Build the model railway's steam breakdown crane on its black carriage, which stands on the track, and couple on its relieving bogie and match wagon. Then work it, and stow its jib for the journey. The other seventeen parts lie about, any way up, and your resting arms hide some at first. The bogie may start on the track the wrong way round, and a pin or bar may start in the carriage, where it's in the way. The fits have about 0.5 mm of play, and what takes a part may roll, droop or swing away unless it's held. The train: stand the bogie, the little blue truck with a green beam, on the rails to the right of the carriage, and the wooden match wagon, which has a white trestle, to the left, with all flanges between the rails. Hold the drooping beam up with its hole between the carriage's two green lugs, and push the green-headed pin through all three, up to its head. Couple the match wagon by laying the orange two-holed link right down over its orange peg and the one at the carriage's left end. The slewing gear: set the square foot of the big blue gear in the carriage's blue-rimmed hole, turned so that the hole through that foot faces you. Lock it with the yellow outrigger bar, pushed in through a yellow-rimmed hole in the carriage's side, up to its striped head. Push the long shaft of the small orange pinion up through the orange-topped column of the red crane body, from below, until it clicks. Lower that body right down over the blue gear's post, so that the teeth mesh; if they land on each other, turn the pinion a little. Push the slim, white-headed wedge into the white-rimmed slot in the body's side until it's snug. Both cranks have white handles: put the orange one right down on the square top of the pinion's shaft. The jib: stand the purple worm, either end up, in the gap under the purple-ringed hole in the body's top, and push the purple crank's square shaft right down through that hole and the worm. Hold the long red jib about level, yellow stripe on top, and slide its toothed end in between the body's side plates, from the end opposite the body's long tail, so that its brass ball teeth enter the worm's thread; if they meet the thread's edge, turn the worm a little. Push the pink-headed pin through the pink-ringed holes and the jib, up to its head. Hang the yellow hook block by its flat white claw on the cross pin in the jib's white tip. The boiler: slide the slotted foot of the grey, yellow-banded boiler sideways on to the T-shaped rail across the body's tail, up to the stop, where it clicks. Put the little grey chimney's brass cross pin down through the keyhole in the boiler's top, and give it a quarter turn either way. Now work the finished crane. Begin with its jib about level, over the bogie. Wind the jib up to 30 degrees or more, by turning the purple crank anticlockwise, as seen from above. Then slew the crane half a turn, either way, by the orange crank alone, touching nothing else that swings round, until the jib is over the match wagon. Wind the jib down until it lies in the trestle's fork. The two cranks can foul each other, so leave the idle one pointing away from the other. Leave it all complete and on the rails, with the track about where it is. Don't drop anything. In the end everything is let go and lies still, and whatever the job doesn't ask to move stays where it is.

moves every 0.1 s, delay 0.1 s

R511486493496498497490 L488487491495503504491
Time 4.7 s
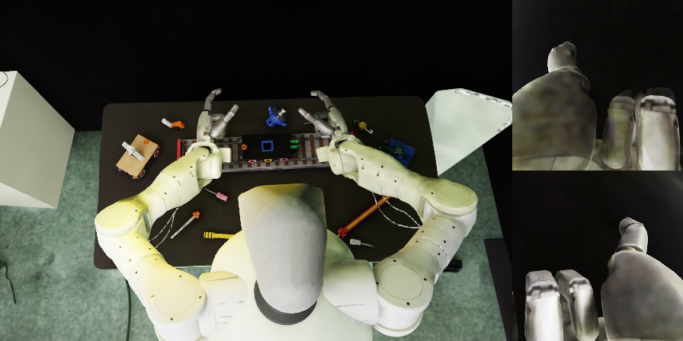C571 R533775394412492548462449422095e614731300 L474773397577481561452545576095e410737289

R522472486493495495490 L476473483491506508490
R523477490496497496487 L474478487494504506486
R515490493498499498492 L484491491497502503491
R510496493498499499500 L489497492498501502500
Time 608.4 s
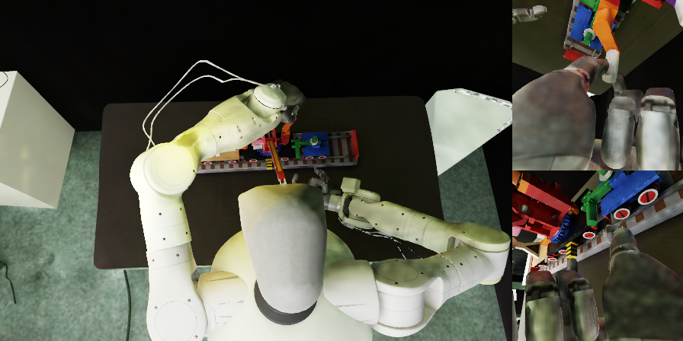C571 R535798347467523592594509531056e628736276 L524767384516598494533501594014e447691312

L502500498e496505501
L503500497e496505501
L502500498
hold
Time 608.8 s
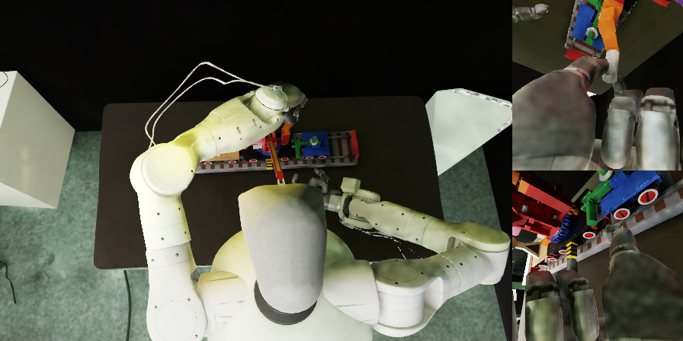C571 R535798347467523592594509532056e628736276 L525766383516598494533501594014e447692312

hold
hold
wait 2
L502500494500501500490
L504500488500502500490
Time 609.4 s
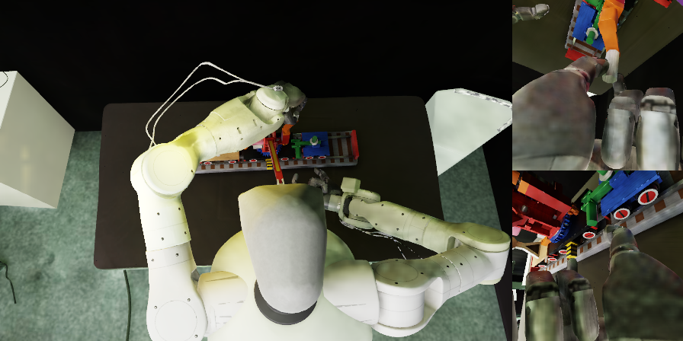C571 R535798347467523592594509532056e628736276 L525766382516598493533501594014e446692312

L505500488500503499490
L503500492
L501500491500503500490
L500500488501504500490
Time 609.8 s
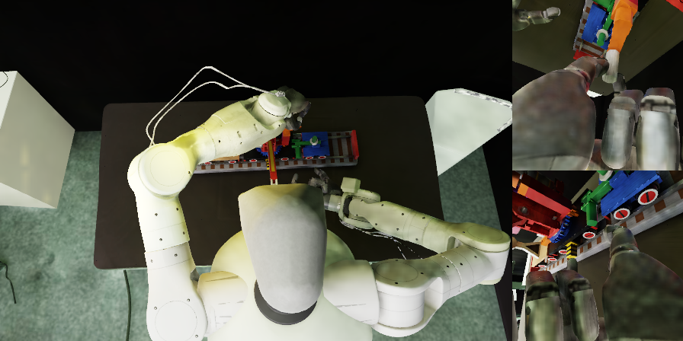C571 R535798347467523592594509532056e628736276 L527766377516598493537501593014e445691312

L500500487501505500490
L500500491500504500490
L498500490500504500490
L496500487500504500490
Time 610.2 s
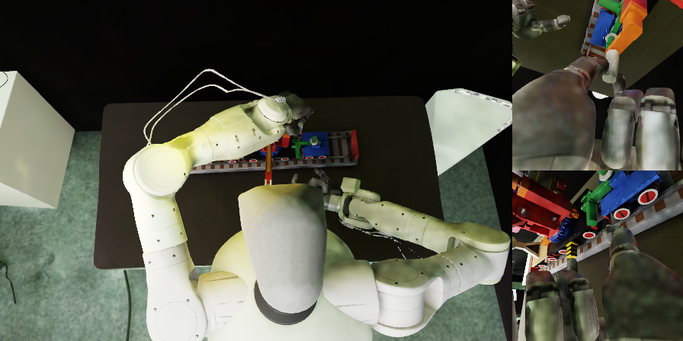C571 R535798347467523592594509532056e628736276 L527766372516598492543500590014e443690311

L495500487500504500490
L496500491
L495500492500502500490
L492500490500502500490
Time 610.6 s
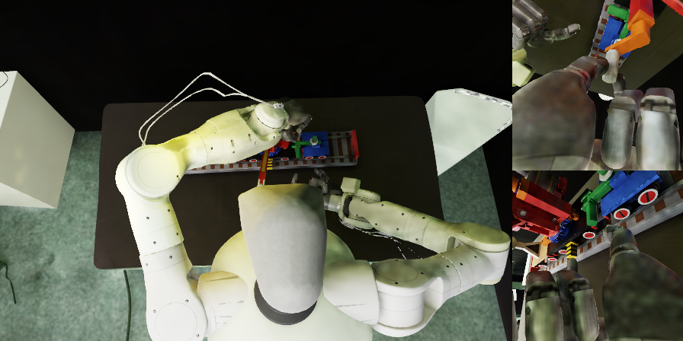C571 R535798347467523592594509532056e628736276 L526766368516598492547500588014e440688309

L491500489500502500490
L493500493
L492500494
L489500494
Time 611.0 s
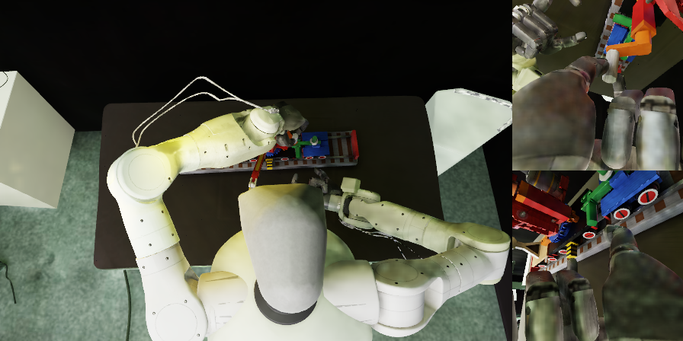C571 R535798347467523592594509532056e628736276 L523766364515598492548500588014e436687308

L487501493
L491501496
L491500498
L487501498
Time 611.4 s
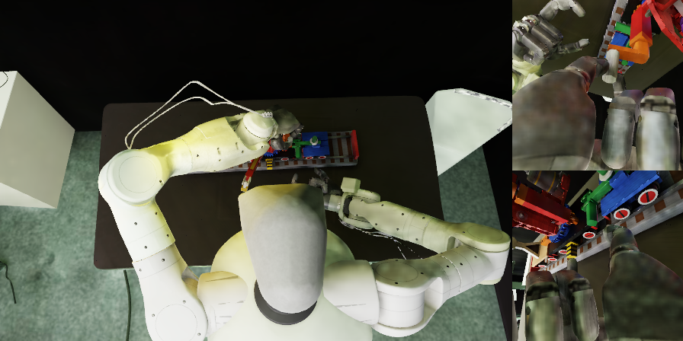C571 R535798347467523592594509532056e628736276 L519766362516598492548500588014e432686306

L486501497
L486501500
L485501502
L487501502
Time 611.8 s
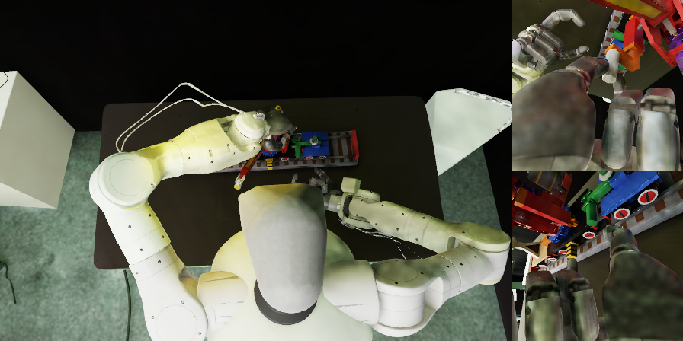C571 R535798347467523592594509532056e628736276 L513766361516598492548500588014e428685304

L488501505499502500490
L488501507
L490501506
L492501508500504501490
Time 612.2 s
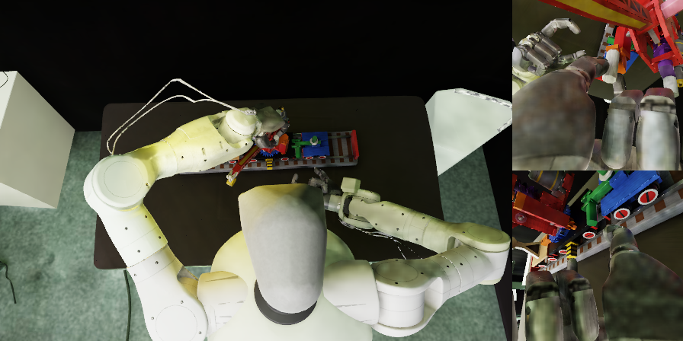C571 R535798347467523592594509532056e628736276 L509766364516598491550500587014e426686303

L493501511500506501490
L495501508500504500490
L498501509500508500490
L500501512500512500490
